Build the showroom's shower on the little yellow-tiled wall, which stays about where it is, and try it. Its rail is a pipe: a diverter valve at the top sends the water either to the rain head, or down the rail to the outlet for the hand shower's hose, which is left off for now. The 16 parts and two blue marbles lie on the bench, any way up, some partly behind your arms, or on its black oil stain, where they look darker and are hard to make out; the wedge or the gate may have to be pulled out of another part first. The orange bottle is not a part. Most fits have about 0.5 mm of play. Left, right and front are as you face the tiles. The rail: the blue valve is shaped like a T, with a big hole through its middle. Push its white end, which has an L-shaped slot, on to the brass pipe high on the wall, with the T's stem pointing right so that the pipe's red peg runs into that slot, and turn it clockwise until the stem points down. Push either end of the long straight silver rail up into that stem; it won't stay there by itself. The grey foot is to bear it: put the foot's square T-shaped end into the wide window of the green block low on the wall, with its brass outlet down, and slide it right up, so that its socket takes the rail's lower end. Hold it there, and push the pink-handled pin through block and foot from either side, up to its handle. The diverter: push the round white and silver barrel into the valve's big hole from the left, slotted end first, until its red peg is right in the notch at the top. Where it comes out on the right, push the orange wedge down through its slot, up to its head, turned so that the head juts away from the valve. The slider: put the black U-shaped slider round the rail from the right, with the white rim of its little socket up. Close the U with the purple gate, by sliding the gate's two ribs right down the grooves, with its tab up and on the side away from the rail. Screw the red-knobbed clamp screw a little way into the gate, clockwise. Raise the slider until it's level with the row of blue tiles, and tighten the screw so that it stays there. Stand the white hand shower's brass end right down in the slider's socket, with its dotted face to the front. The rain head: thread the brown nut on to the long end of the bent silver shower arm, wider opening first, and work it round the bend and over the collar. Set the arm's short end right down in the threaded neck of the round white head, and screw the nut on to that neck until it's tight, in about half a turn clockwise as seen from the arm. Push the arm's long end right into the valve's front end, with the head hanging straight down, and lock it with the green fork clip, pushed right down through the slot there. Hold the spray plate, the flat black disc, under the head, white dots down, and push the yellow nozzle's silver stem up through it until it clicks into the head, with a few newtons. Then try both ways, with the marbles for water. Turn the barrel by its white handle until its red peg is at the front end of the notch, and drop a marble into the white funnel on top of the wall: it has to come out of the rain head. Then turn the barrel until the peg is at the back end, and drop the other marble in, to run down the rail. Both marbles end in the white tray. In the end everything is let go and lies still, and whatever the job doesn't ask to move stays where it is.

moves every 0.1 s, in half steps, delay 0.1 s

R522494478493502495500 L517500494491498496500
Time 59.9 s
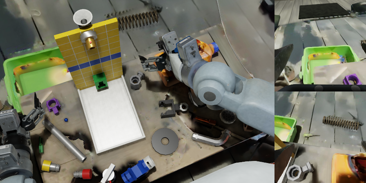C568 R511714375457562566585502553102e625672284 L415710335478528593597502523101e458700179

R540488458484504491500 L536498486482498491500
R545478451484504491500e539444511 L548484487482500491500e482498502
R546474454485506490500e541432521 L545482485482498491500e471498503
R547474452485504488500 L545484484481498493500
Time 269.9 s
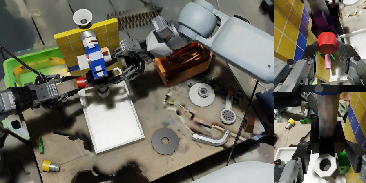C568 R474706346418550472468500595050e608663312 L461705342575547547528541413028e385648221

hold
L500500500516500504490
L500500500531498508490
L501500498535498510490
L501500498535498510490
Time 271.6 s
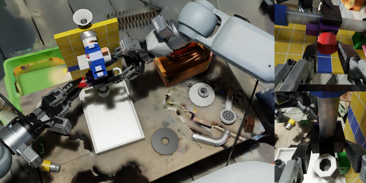C568 R474705346418550472468500595050e608663312 L462703342566507575505599486028e389658208

L499504502532500511490
L499504502535500510490
L499506502535500510490
L499506502534498511490
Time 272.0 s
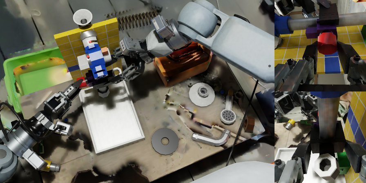C568 R474705346418550472468500595050e608663312 L462703342567493574496599512028e392663210

L499504502534498511490
L499504502533500509490
L499506502533500509490
L499506502534500511490
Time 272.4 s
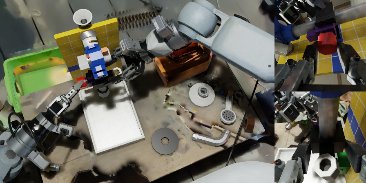C568 R474705346418550472468500595050e608663312 L462703342568480571488592538028e395669214

L499504502527500508490
L499504502519500506490
L499504502509498504490
L499504502
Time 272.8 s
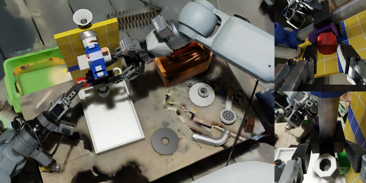C568 R474705346418550472468500595050e608663312 L462703341569471566483583553028e399673218

L499504502
L499504502
L499504502
L499504502
L499504502
L499504502
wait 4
L500502500500500500514
L500502500500500500512
L500502500500500500510
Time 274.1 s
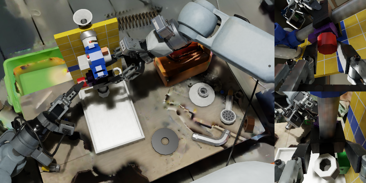C568 R474705346418550472468500595050e608663312 L462704342569472567482583553033e399673218

L503496497
L504494495
L503494497
L503496497
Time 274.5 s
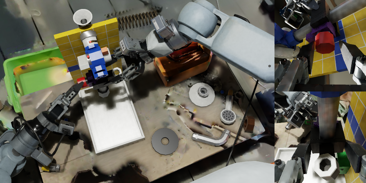C568 R474705346418550472468500595050e608663312 L462704342569472567482583553039e399673218

L486502486499502497500
L470510473497500497500
L456518480487496495500
L460516493480496492500
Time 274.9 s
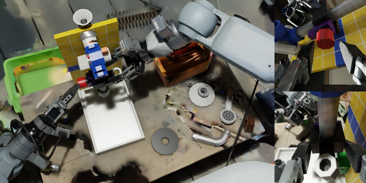C568 R474705346418550472468500595050e608663312 L458705340568472568483584551039e398672216

L471506508475494488500
L476502516469494486500
L483500515469494486500
L485498516468494487500
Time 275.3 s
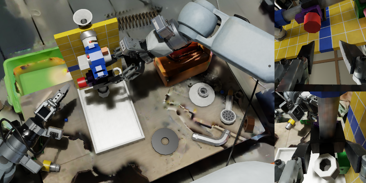C568 R474705346418550472468500595050e608663312 L451709342561482577489594531039e396669212

L490498515468494487500
L490494515468494487500
L492490514469496486500
L495488513469496486500
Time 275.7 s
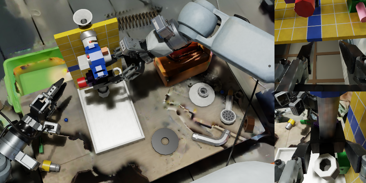C568 R474705346418550472468500595050e608663312 L447711346556497583497600506039e393664209

L497490512468496487500
L502486512468498489500
L502484512470498490500
L503482510470498488500e493484495
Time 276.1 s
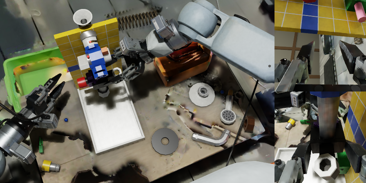C568 R474705346418550472468500595050e608663312 L445712349552514584506598480039e390660207

L504484506468498487500e493486497
L504482506468498489500
L504482506470498490500
L503478508470498488500
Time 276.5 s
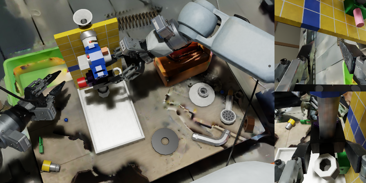C568 R474705346418550472468500595050e608663312 L445711350552531580516588456039e388656208

L503482503468498489500
L501480503470498490500
L502478501470500488500
L502480501468500487500
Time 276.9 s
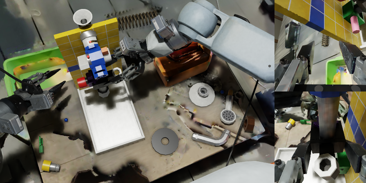C568 R474705346418550472468500595050e608663312 L446710350554545571524572435039e387653211

L499480504468498487500
L497480501470498488500
L499482497470500488500
L500482496469500486500
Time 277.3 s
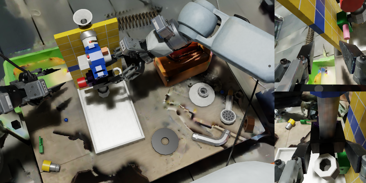C568 R474705346418550472468500595050e608663312 L446708348559556558530551420039e387652217

L500480496470500484500
L498482495470500484500e507506535
L500482494470500484500e509508536
L503482493471500482500
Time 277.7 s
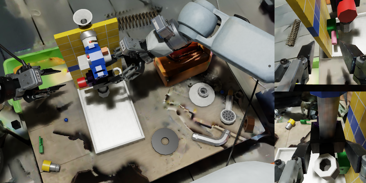C568 R474705346418550472468500595050e608663312 L447705345567561543534526410039e387652224

L503482493471502480500
L504484491471502480500
L507488492473500481500
L509490493477500482500
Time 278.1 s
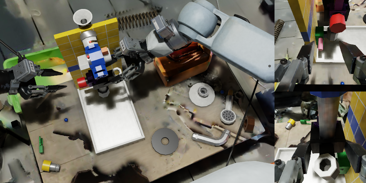C568 R474705346418550472468500595050e608663312 L449702342577558528534500406039e389652231

L509494495483500489500
L505494498487500490500
L510490496487502490500
L510494497487500490500e500484522
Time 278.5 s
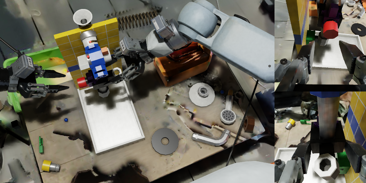C568 R474705346418550472468500595050e608663312 L452701340582553520533485407039e391652235

L507494499490500492500e496480516
L501500498493500497500
L505498498493500495500
L504496500
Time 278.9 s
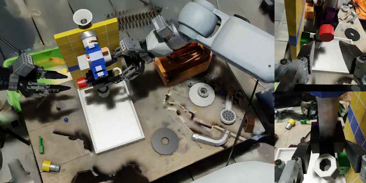C568 R474705346418550472468500595050e608663312 L453700339585550516532476408039e391651238

hold
hold
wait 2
L514508503501500496500
L526514506500500494500
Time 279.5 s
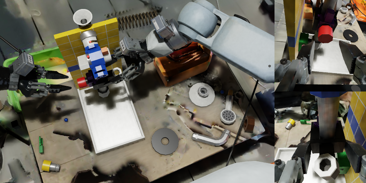C568 R474705346418550472468500595050e608663312 L454700339586549516531475409039e391651238

L523516503
L517512505501500496500
L515510506
L516510502e498490506
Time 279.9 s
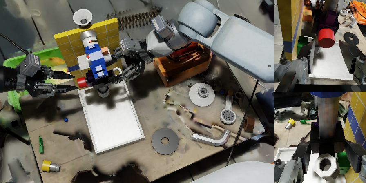C568 R474705346418550472468500595050e608663312 L458702340587546516530474408039e392653239

L510506502e496484505
L507508499
L510506502
L513506501
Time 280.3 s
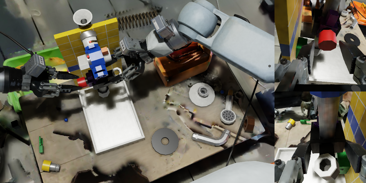C568 R474705346418550472468500595050e608663312 L460703341587546516531474408039e392652241

L513506501
L512504498
L507502499e497490503
L505502498e497490503
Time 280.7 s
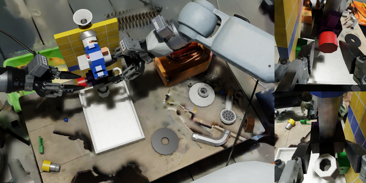C568 R474705346418550472468500595050e608663312 L462704341588545516531474408039e393652241

hold
hold
hold
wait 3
L499500502501500498461
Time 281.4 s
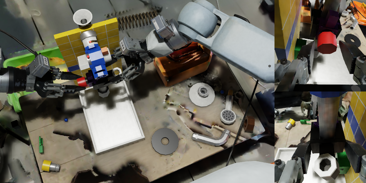C568 R474705346418550472468500595050e608663312 L462704341588546516530474408039e392651241

L499500502501500498461
L500502500498500499473
L500502500498500499473
L500502500500500500473
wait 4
L500502500512500509490
L500502500522500520490
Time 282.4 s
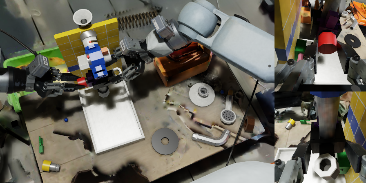C568 R474705346418550472468500595050e608663312 L462704341587546517530476408028e392651240

L502500501531500519490
L502500501535500514490
L503502499536500512490
L503502499536500512490
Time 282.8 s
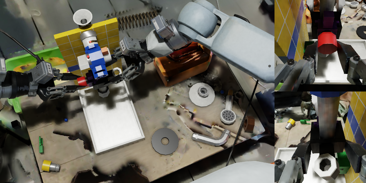C568 R474705346418550472468500595050e608663312 L462704341582551528531502405028e389649233

L503502499534500511490
L503502499534498511490
L503502499536498512490
L500502500536500512490
